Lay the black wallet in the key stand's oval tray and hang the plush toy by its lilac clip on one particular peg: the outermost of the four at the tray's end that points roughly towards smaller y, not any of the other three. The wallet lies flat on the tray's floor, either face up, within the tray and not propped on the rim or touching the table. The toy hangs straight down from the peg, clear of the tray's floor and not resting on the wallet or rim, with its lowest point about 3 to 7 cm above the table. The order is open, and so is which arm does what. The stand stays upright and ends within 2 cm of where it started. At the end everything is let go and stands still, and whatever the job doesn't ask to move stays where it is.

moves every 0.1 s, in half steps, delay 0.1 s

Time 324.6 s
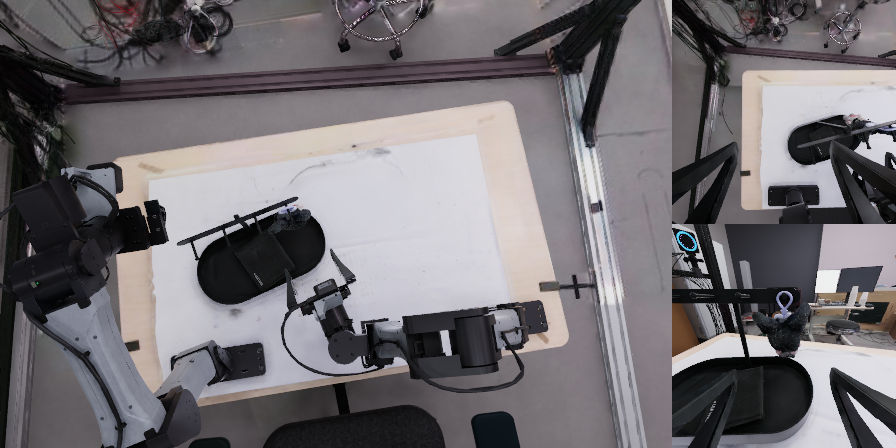C579 R488727275461500592592499539097 L414683289494587549599498515098

R502500500
hold
hold
hold
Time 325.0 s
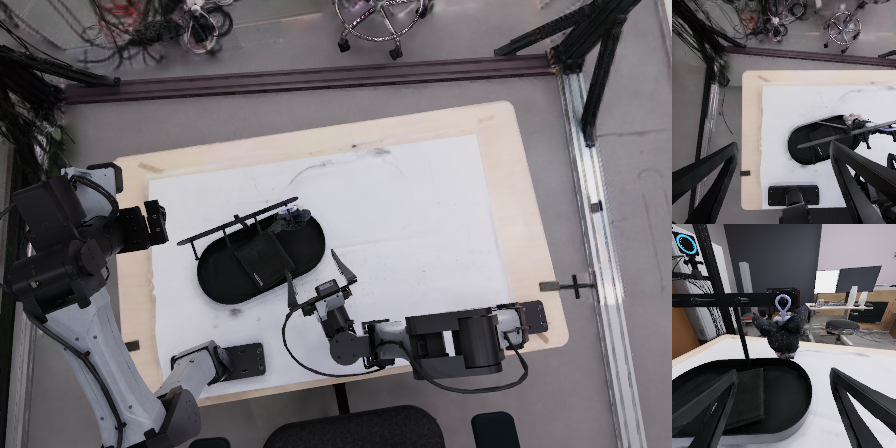C579 R488726275461500592592500539097 L414683289494587549599498515098

hold
hold
hold
hold
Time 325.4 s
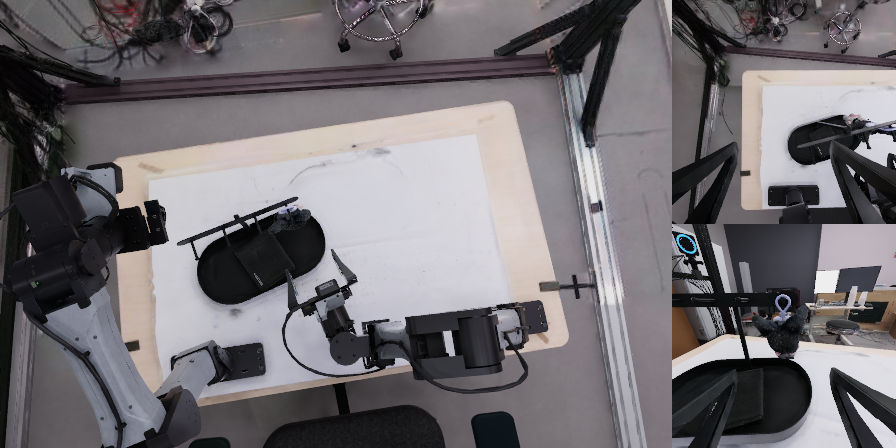C579 R488727275461500592592500539097 L414683289494587549599498515098

hold
hold
hold
hold
